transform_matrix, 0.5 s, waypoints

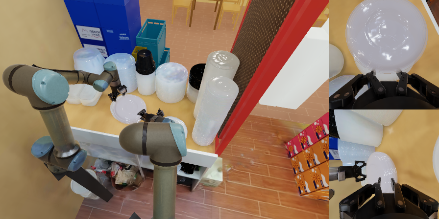R 514 132 69, 7 85 -52, -4 -52 -86, 35. L 535 364 57, 0 0 -100, -100 8 0, 70. Camera 84 -403 1011, 49 37 -79, 62 -78 2
right matrix: 0.996 -0.044 0.074 0.514 -0.087 -0.516 0.852 0.132 0.001 -0.856 -0.518 0.069; gripper: 0.035
left matrix: -0.083 -0.997 0.003 0.535 -0.997 0.083 0.000 0.364 0.000 -0.003 -1.000 0.057; gripper: 0.070

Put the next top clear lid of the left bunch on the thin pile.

right matrix: 0.996 -0.043 0.074 0.513 -0.086 -0.514 0.853 0.136 0.001 -0.857 -0.516 0.071
left matrix: -0.084 -0.996 0.000 0.534 -0.996 0.084 -0.006 0.364 0.006 -0.001 -1.000 0.057
